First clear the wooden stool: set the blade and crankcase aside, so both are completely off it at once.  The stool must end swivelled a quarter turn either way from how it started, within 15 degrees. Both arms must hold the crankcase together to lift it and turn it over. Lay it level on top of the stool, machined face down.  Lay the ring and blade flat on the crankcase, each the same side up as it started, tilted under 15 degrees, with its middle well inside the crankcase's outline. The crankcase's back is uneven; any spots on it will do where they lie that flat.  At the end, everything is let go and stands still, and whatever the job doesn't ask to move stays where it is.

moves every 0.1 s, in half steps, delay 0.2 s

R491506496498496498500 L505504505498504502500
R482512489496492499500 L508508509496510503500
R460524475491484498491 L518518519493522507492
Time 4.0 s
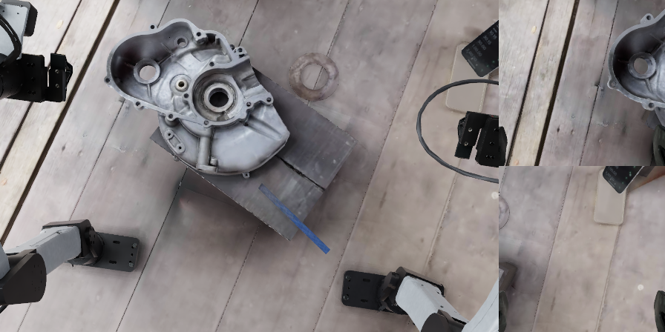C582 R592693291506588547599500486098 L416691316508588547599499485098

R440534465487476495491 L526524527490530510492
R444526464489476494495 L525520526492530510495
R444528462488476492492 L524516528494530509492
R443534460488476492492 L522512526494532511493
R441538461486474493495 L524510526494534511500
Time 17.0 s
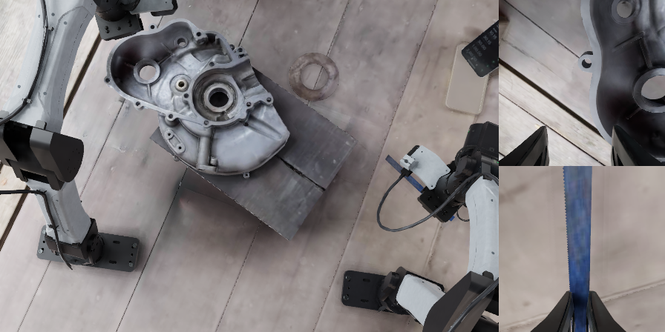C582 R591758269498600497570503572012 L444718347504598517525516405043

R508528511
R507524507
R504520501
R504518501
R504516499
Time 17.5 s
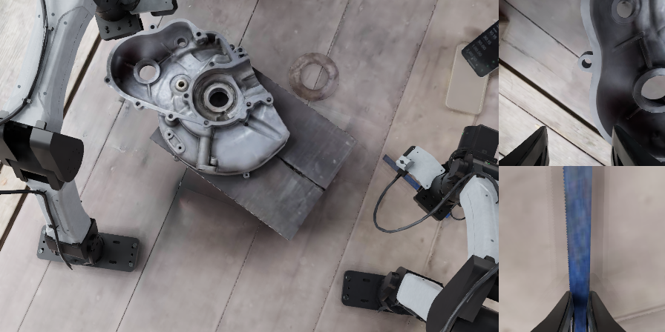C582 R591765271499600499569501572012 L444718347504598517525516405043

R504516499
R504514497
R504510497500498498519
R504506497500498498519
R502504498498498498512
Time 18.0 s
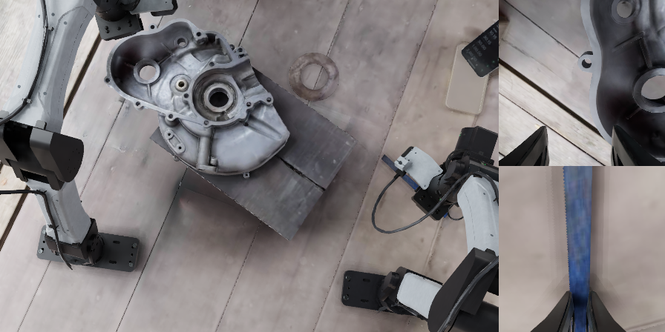C582 R591768271500600500569500572015 L444718347504598517525516405043

R503502495
R503502493
R505500493
R503500495
R503500493
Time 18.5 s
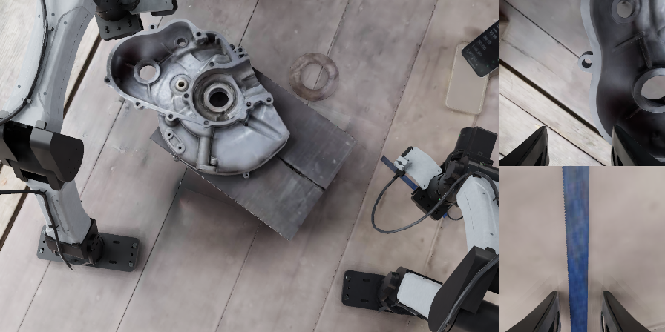C582 R592768272500600500569500572029 L444718347504598517525516405043

R503500493
R505500493
R505500493
R505500493
R503500493
R503500495
R503500495
R503500495
R503500495
R501500496
R501500496
R501500496
R501500496
R501500496
R501500496
hold
R500484498
R500468498
R500426500
R501388506
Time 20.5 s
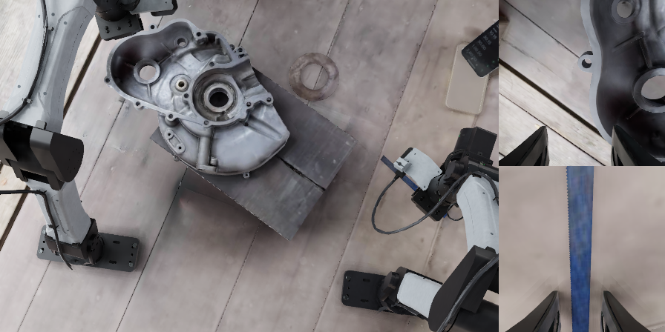C582 R592768271500600499568501573029 L444718347504598517525516405043

R496360509504504499500
R487354505500508502500
R464382511495526503500
R444408525491540506500
R432448536491552506500
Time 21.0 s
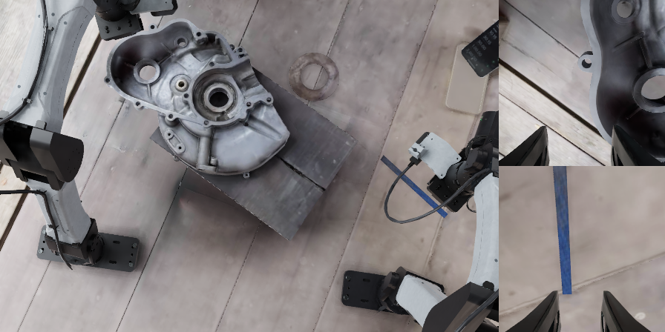C582 R593746276502600504570496572029 L444718347504598517525516405043

R436474545491562506500
R437492551493566504500
R441492561498568502500
R440492569502570502500
R443492571504570501500
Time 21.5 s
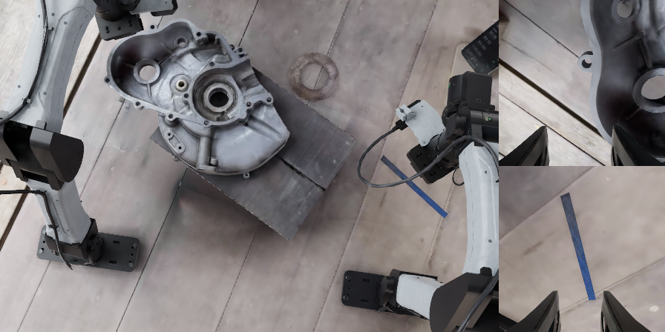C582 R580738285501600498585501553029 L444718347504598517525516405043

R441492573504570501500
R439494573504570501500
R439494573504568501500
R439494571502568502500
R439494571502568502500
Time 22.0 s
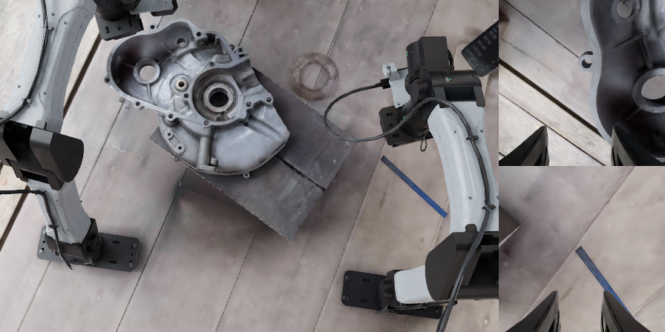C582 R568739299501600498598499520029 L444718347504598517525516405043

R438494569502568502500
R438494567502568502500
R438494567502566502500
R438496567500566502500
R440496565500566502500
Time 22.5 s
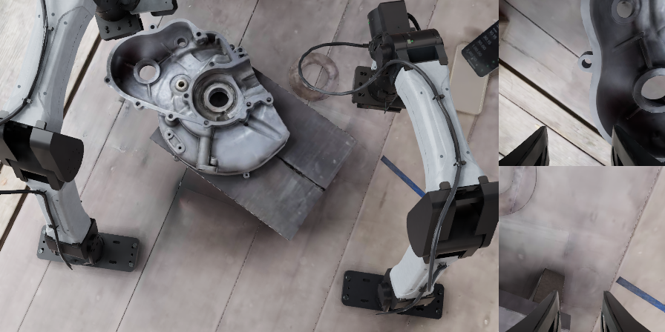C582 R556739314501600499599499484029 L444718347504598517525516405043

R443512560498564500505
R443528552498562500505
R458528535496548501500
R475542517496534501512
R487542507498522502512
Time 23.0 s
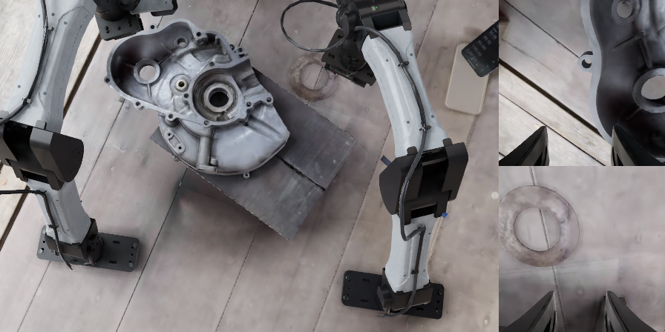C582 R544742328501600500587499452034 L444718347504598517525516405043

R491544506502516502506
R490544510504510501500
R489532516509508502500
R487524519509506502500
R489520516509506502505
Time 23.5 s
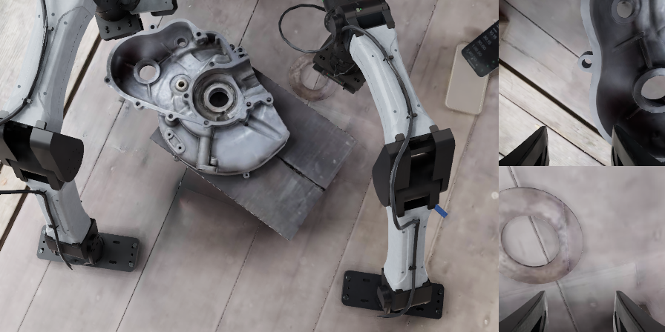C582 R543751328501600495582496442045 L444718347504598517525516405043

R491516514507504503505
R492518510504504501500
R491518508504504501500
R491520508
R491518506
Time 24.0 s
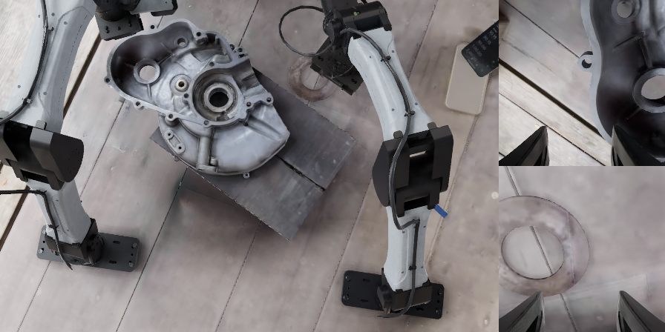C582 R542755329501600497581498441050 L444718347504598517525516405043

R491510508
R491508506
R493506504
R493506504
R493506504
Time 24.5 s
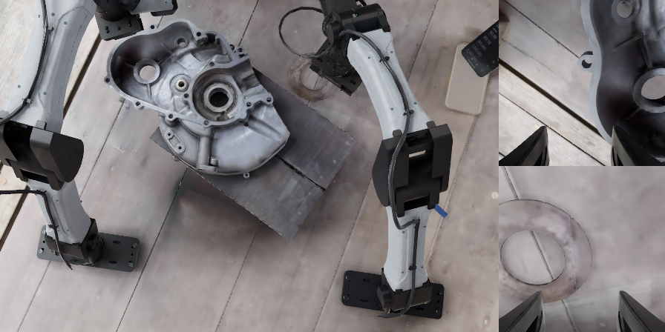C582 R542756329501600498581498441050 L444718347504598517525516405043

R493506504
R493506504
R493506504
R493506504
R493506504
R493506504
R493506504
R492504502
R496504501
R498504500
R500504500
R500504500
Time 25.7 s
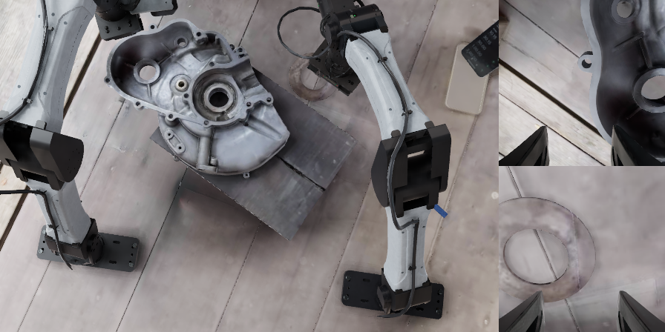C582 R541756330501600498580498440050 L444718347504598517525516405043

R500504500
R500504500
hold
hold
hold
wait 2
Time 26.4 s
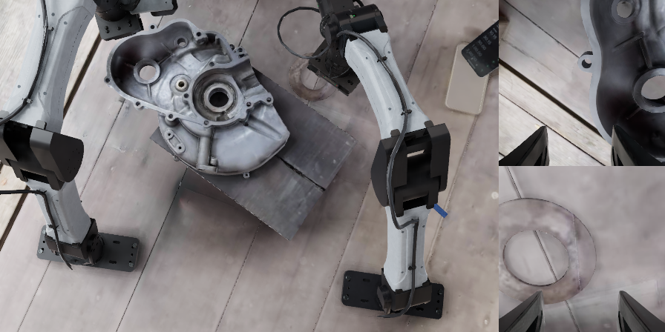C582 R541757330501600498580498440050 L444718347504598517525516405043

hold
R502512500
R502522500
R502538502
R501542506
R500542508
R500532510
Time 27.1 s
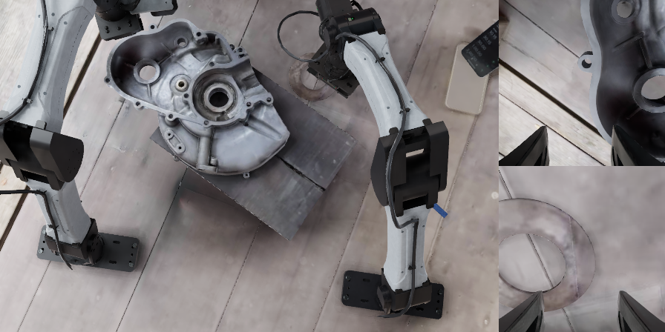C582 R541761329501600497580498440050 L444718347504598517525516405043

R500524510
R500518510
R501518506
R501514504
R503514504
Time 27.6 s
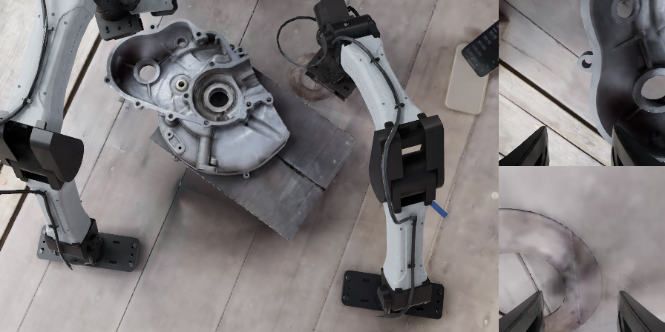C582 R541767330501600498580498440050 L444718347504598517525516405043

R503514504
R503512504
R502514502
R502516502
R502516502
R502516502
R502516502500498502495
R502516502500498502495
R504516501500500500492
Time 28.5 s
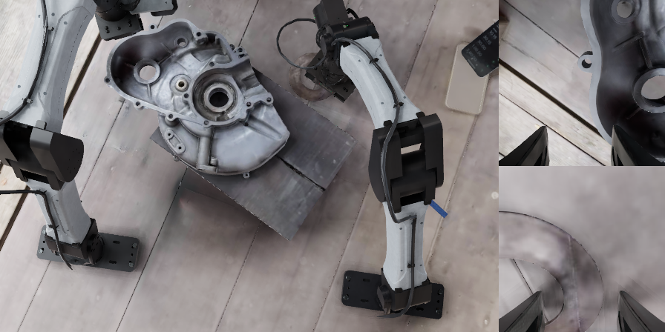C582 R541769330501600498580498440049 L444718347504598517525516405043

R506516499500500498492
R508516498500500498492
R509514496499500496492
R509514496497500496492
R509514496497500496492
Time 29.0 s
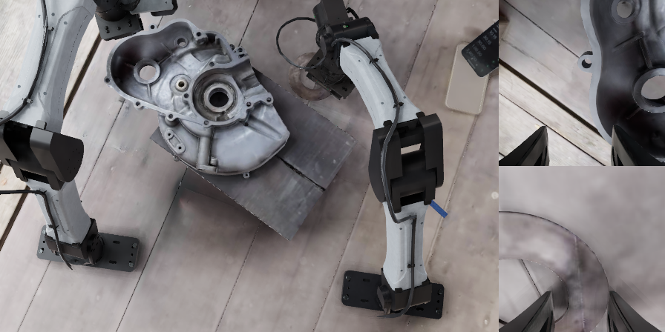C582 R540769330499600499580500440036 L444718347504598517525516405043

R509516496498500498492
R509514496498498498492
R509514496497498496492
R507514496498500498495
R509514496498500498495
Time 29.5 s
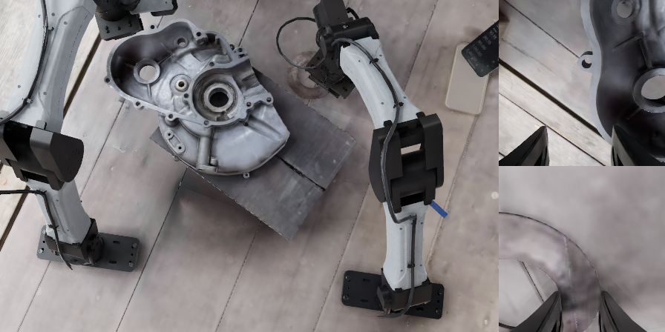C582 R540769330499600499580500440026 L444718347504598517525516405043

R509514496498500498506
R507514496
R507514496
R509514496
R507514496
R509514496
R507514496
R509516494
R509514496
R507514496
R507514496
R509514496
R509514496
R507506496
R507496495
R515462491
R522428487
R535384479
R542346473
R538358484508498500500
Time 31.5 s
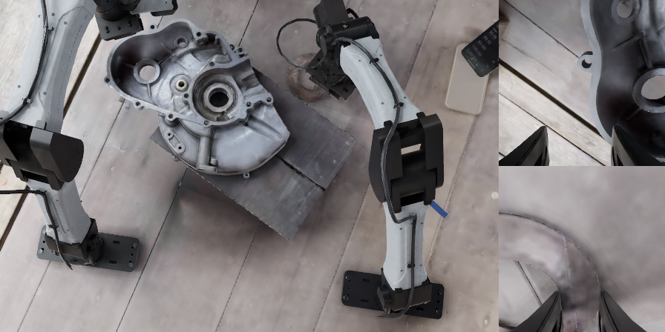C582 R541767329500600496580498440026 L444718347504598517525516405043

R542348477510496500500
R544350467506494501500
R541374441504480499500
R538394423504470499500
R531420418504466499500
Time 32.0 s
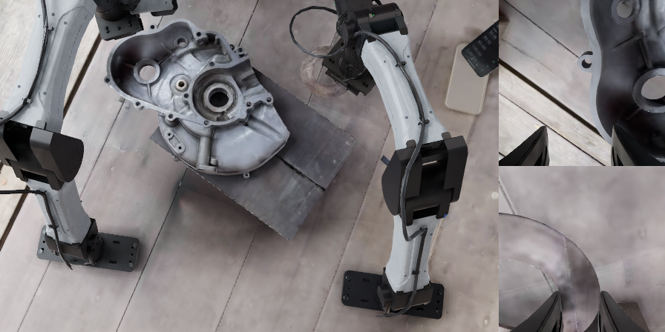C582 R547747325500600496580498440026 L444718347504598517525516405043

R524444418504460499500
R518464419506454501500
R514474436508460500500
R509470441511458502500
R502470440515454501500
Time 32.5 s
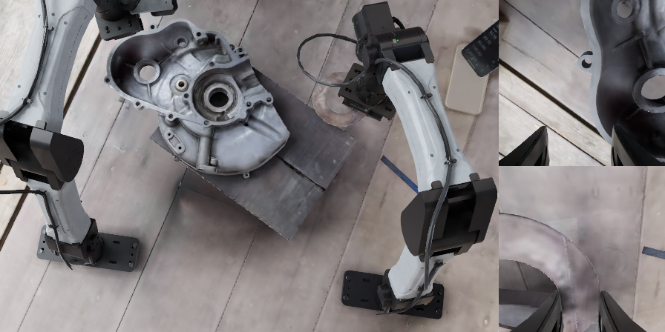C582 R552738307500600493590497457026 L444718347504598517525516405043

R500474447513460502500
R490472441513456502500
R484472442513456502500
R485478444511460502500
R476478440509460502500
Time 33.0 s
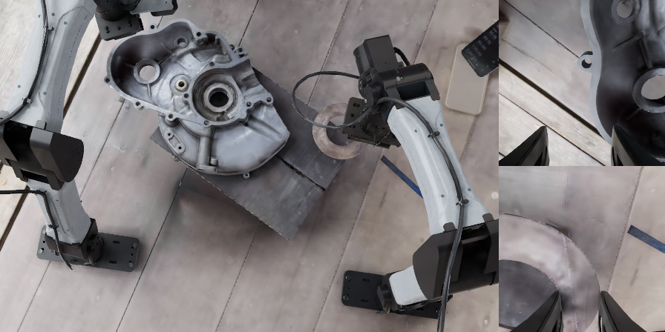C582 R552737294500600494598498478026 L444718347504598517525516405043

R468480441511460502500
R463482438509460502500
R457482437509462502500
R453482440509464502500
R449486437509464502500
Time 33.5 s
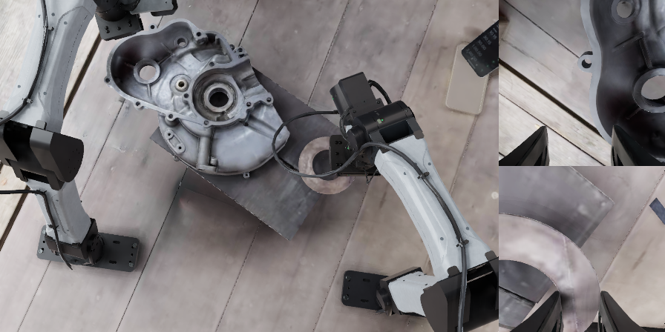C582 R545737281501600495600499503026 L444718347504598517525516405043

R465486456509476502500
R467486458507478503500
R460486455507478503500
R451488440507472503500
R462486454507480505500
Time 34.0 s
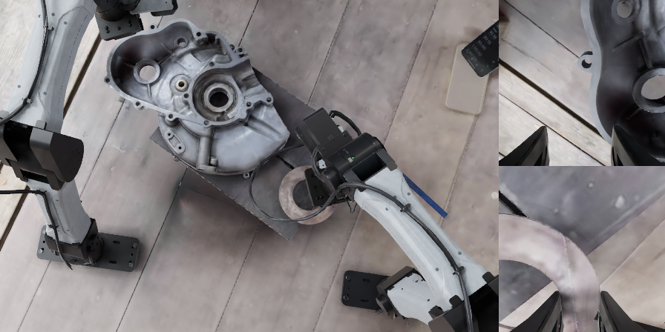C582 R536737270502600496597499525026 L444718347504598517525516405043

R465486456507482505500
R460486453507480505500
R449488441505474505500
R462486454505480507500
R463488458505482507500
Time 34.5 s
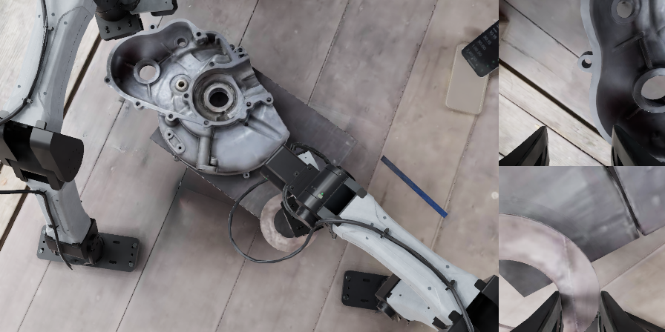C582 R527737258503600497590498543026 L444718347504598517525516405043

R458488453505480507500
R445488440504474507500
R458488455503480505500
R456490462503482505500
R447486458504480507500
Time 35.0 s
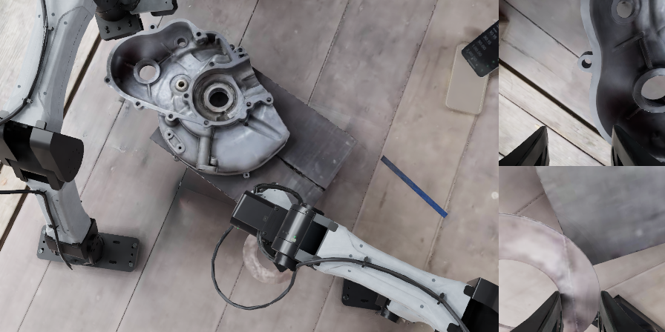C582 R519738247504600498580498560026 L444718347504598517525516405043

R434484446504474509500
R447484460504480509500
R453502467502484510500
R453520467502484508500
R447534458502480508500
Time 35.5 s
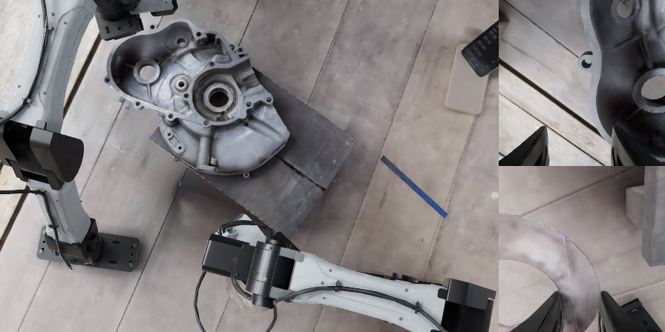C582 R510739237504600499569498572026 L444718347504598517525516405043

R457554468502484508500
R473568485502492508500
R484576501502500508500
R482554504502500510500
R477546507502502512500
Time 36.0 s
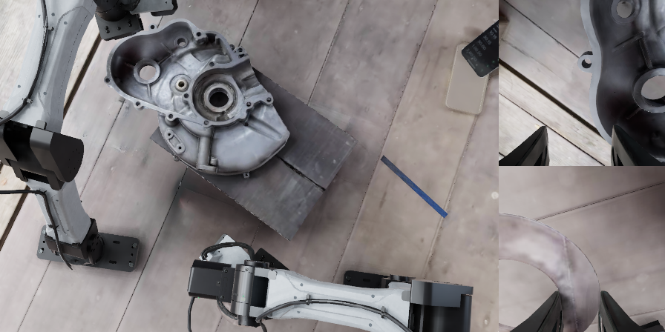C582 R505750230506600499561497579026 L444718347504598517525516405043

R475540507503502514500
R481542506502502512500
R485538505502500508500
R483526505502500510500
R483518505502500510500
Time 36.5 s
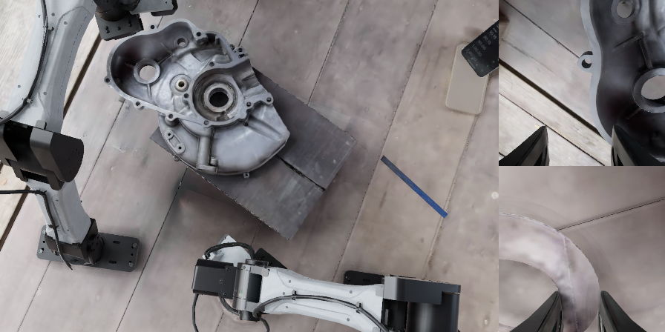C582 R505762230505600499562497579026 L444718347504598517525516405043

R485514505502500508500
R487512505502500508500
R491512504
R493510505
R491508506
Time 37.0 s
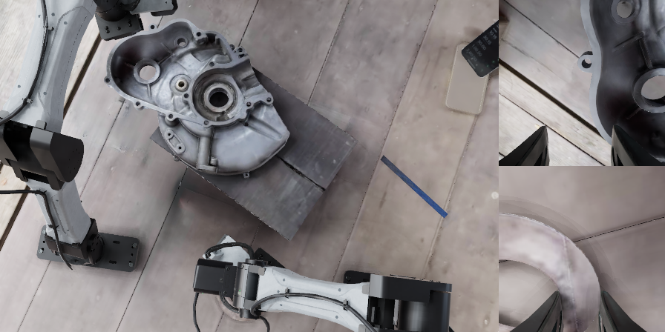C582 R504767230504600499562498579026 L444718347504598517525516405043

R491508504
R493502505501500504516
R495500505501500504516
R495498503500500502511
R496498503
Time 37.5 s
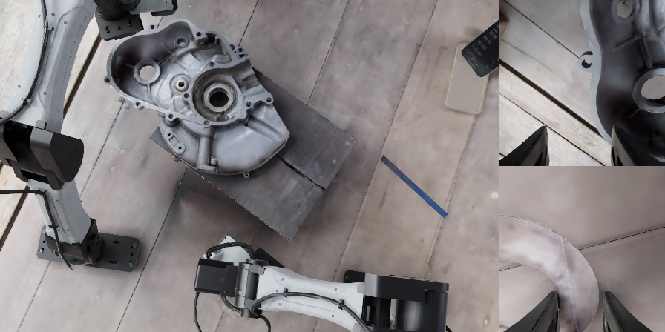C582 R504769230503600500562498579036 L444718347504598517525516405043

R496498503
R496498503
R496498503
R496498503
R496498503
R496498503
R496498501
R496498501
R496498501
R496498501
R496498501
R496498501
R496498501
R496498501
R496498499
R496486499
R496472501
R496432501
R500396500
R506364499
R516350497
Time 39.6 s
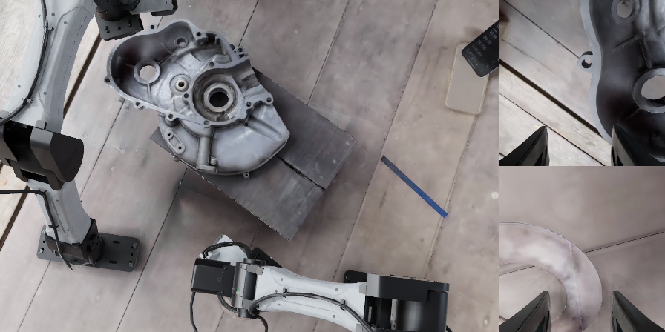C582 R502765231501600500562499579041 L444718347504598517525516405043

R528352496499500494500
R538356495498500490500
R539362511500494490500
R536364526500490492500
R533398551501482496500
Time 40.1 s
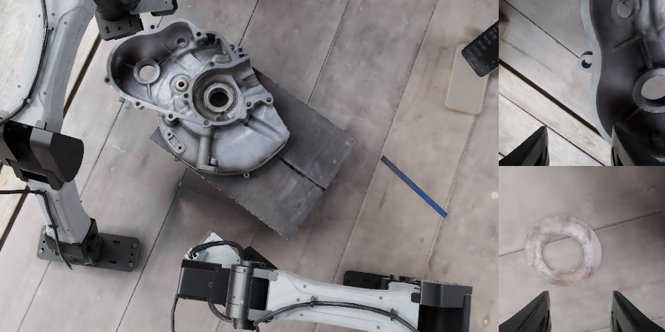C582 R497737231496600501562502579041 L444718347504598517525516405043

R530436567503476495500
R524468571503470495500
R513484575504464497500
R499490578505460503500
R494494581505460507500
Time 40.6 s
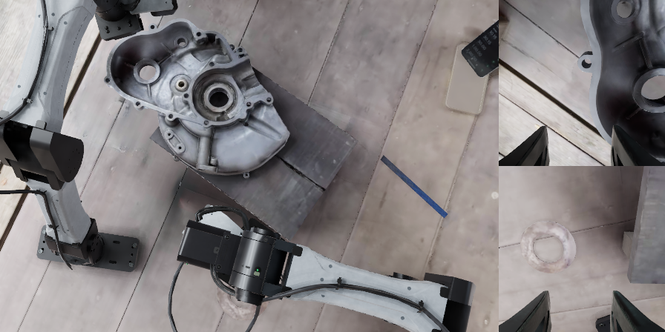C582 R499721244493600503555502584041 L444718347504598517525516405043

R487496580506458511500
R480494582505458513500
R476492582505456515500
R474492583505458517500
R474492583505458517500
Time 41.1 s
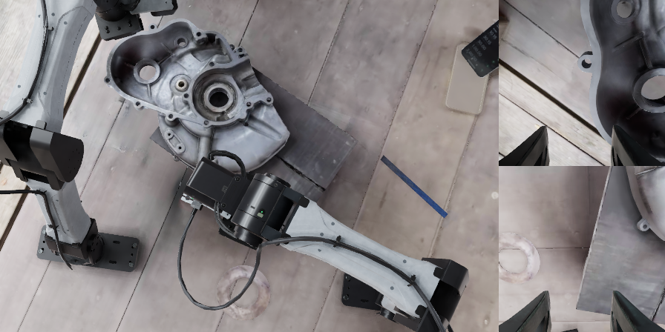C582 R498721262489599504538501593041 L444718347504598517525516405043

R473492581505458517500
R471492581505458517500
R473494579505456517500
R474492576505458517500
R481492549503468514500
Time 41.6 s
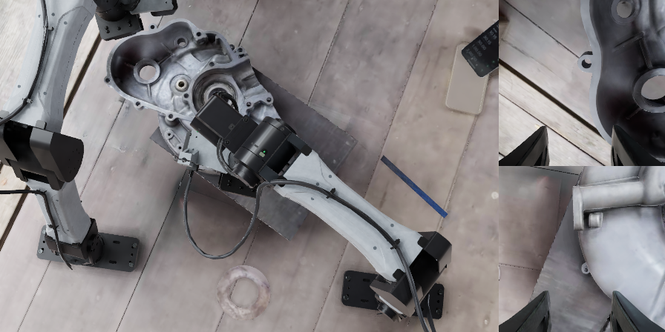C582 R494721281480598504518500598041 L444718347504598517525516405043

R484492540502470512500
R484492534502472510500
R484492534500474510500
R489498529498478509500
R496500521497482507500
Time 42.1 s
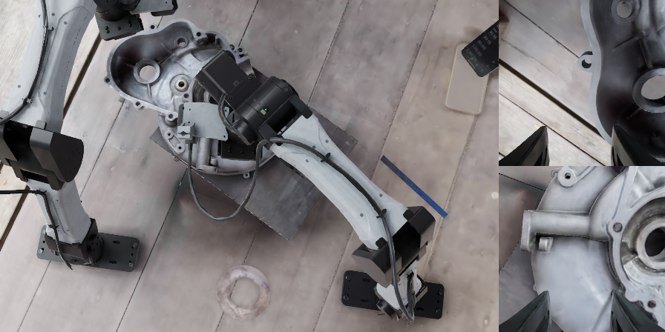C582 R490720295472596504501496600041 L444718347504598517525516405043

R496498513495486507500
R496494501495488505500
R496494501495490505500
R496496501495492503500
R497498505495492503500
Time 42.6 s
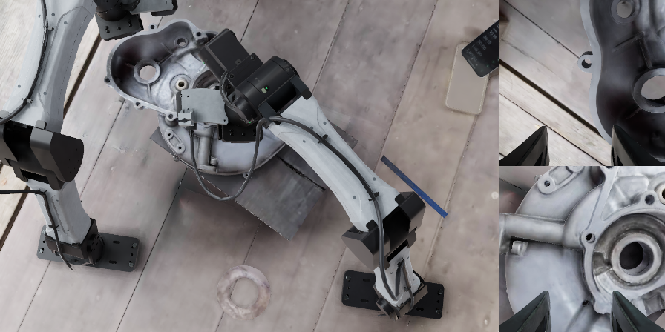C582 R489721301469595503493495600041 L444718347504598517525516405043

R497500507495492503500
R499500504495492503500
R500498498495494503500
R498498492495496503500
R500498490495496503500
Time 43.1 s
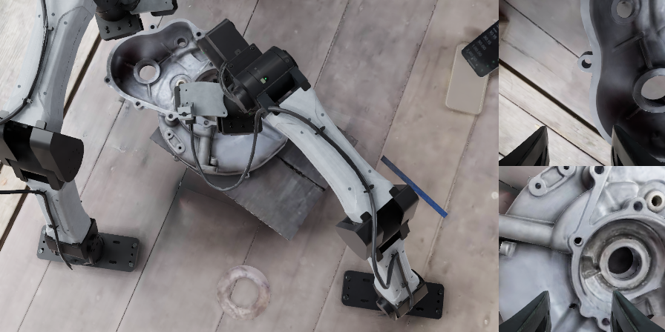C582 R488721304468595502489494599041 L444718347504598517525516405043

R500498490495498503500
R500498490495498503500
R500498490495498503500
R500498490495498503500
R500498490495500503500
R500498490494500501500
R500498490494500501500
R500498492494500501500
R500498492
R500498492
